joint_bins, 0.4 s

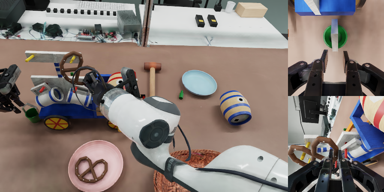R joints 117 73 -71 -87 15 175 141, 361 284 272, 77 52 -37, -24 -29 -93, 11. L joints -33 5 45 -148 -36 143 134, 405 582 84, 0 -30 -95, -100 2 -1, 28. Camera -107 182 745, 65 -14 -75, -9 -99 10

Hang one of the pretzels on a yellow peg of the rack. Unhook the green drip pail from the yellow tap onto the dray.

121 129 131 132 128 130 127 0 130 109 133 129 159 119 106 83
